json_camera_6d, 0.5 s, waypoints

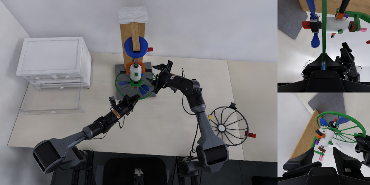R 65 -92 836, -62 -31 72, -48 88 -4, 59. L -10 26 885, 71 -57 42, 2 -58 -81, 5. Camera 1088, 2 -37 -93
{"right": {"position": [0.065, -0.092, 0.836], "rotation": [0.621, 0.368, 0.692, -0.477, 0.878, -0.039], "gripper": 0.059}, "left": {"position": [-0.010, 0.026, 0.885], "rotation": [-0.706, -0.584, 0.400, 0.019, -0.580, -0.814], "gripper": 0.005}}

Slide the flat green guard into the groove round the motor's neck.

{"right": {"position": [0.065, -0.092, 0.836], "rotation": [0.621, 0.368, 0.692, -0.476, 0.878, -0.040], "gripper": 0.059}, "left": {"position": [-0.012, 0.015, 0.896], "rotation": [-0.705, -0.596, 0.385, 0.018, -0.557, -0.830], "gripper": 0.000}}
